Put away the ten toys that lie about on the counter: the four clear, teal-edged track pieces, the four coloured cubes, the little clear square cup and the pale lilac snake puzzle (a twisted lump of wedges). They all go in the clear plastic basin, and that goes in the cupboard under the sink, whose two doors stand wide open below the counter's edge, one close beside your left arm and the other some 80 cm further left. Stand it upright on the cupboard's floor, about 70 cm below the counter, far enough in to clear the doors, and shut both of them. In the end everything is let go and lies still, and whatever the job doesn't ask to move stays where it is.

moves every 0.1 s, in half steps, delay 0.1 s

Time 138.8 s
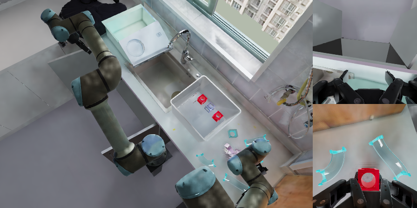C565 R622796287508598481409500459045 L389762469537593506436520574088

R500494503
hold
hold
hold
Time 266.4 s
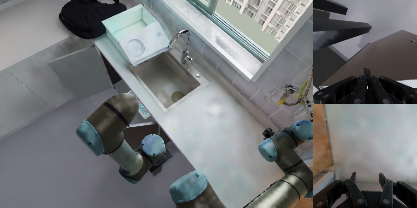C565 R644750313514599510439500579061 L446822352544588519413537533001

L505502524501502501500
L503502525
L507502532500502503500
L506504531500502503500
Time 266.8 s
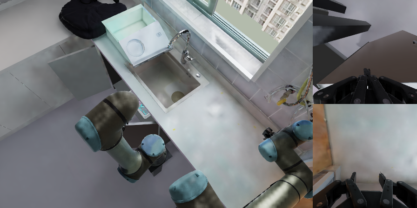C565 R644750313514599510439500579061 L447822357544588519413536534001

L506502523
L505504521
L507502524501502501500
L509504531
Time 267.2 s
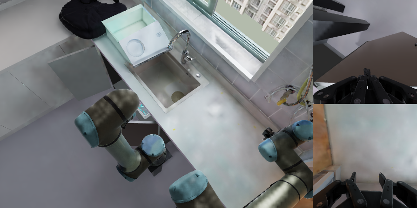C565 R644750313514599510439500579061 L448822361543588519413534535001

L509502534503504503500
L507504521
L506502523503504503500
L507504524
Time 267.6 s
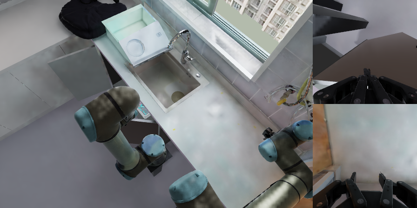C565 R644750313514599510439500579061 L449823366542589520413533537001

L512504531503504503500
L512504531504504501500
L506502523
L507504521503502500500
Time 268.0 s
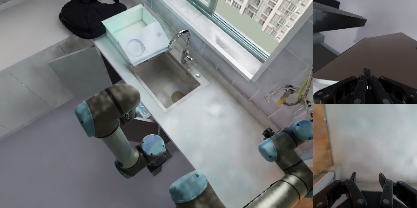C565 R644750313514599510439500579061 L451823371541589521414531540001

L507502524503504503500
L512504531504504504500
L512504531506506503500
L509504520
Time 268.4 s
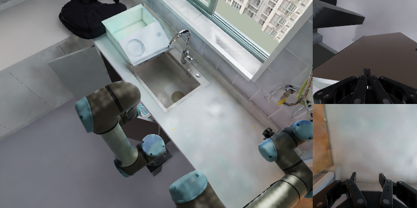C565 R644750313514599510439500579061 L452824376540589522414528543001

L509502523504504501500
L509502525506504503500
L513504532506506503500
L513506530506506503500
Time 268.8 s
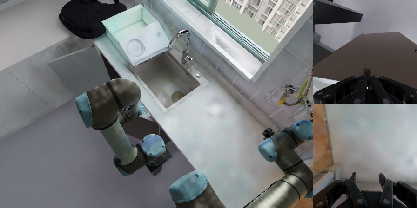C565 R644750313514599510439500579061 L454824380539589524415526546001

L510504521
L509504520504504501500
L512504522504504501500
L513504530507506501500
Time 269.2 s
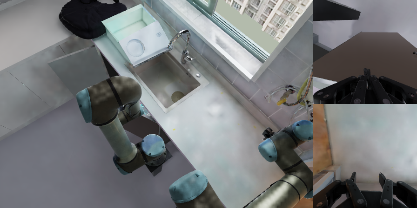C565 R644750313514599510439500579061 L456825384539589525416523549001

L515504531509506503500
L509504520507506501500
L510504521507506501500
L512504522507506501500
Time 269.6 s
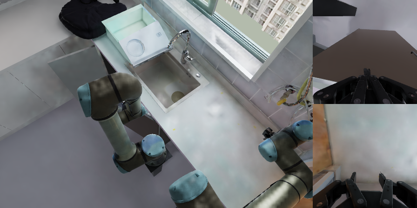C565 R644750313514599510439500579061 L458825389539588528417520553001

L515504531509508503500
L515506531507508501500
L510504521506506500500
L510504518506506500500
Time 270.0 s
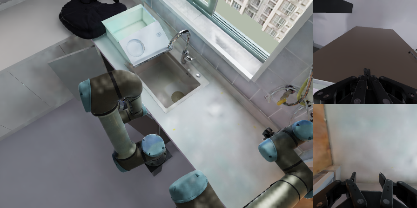C565 R644750313514599510439500579061 L461826395540587531420516558001

L510504518507506501500
L512504522507506501500
L510504521507506501500
L510502518507506501500
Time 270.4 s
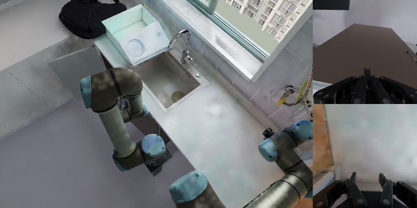C565 R644750313514599510439500579061 L462826398540586533422513561001

L510504515506506500500
L507502513506504500500
L506504511
L506502511504504501500
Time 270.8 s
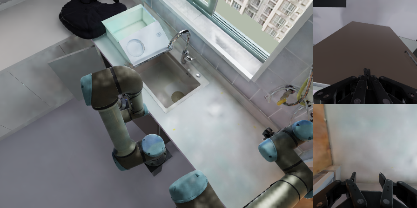C565 R644750313514599510439500579061 L464827400541584535424511564001

L507504510
L504502510504504499500
L506502508
L503502508504504499500
